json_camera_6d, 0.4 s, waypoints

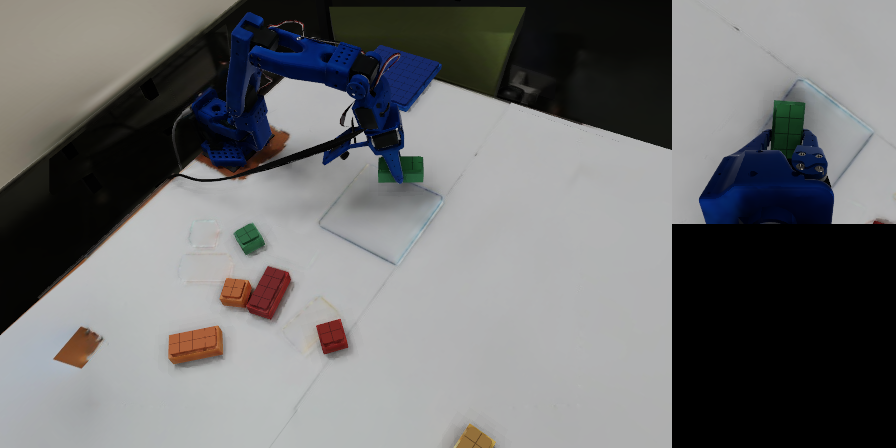R 87 -84 771, 33 63 71, 0 75 -66, 31. Camera 626, -11 -59 -80
{"arm": {"position": [0.087, -0.084, 0.771], "rotation": [0.946, -0.215, -0.244, -0.001, 0.749, -0.662], "gripper": 0.031}}

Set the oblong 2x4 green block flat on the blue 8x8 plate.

{"arm": {"position": [0.097, -0.186, 0.843], "rotation": [0.825, -0.564, 0.026, 0.445, 0.622, -0.644], "gripper": 0.019}}
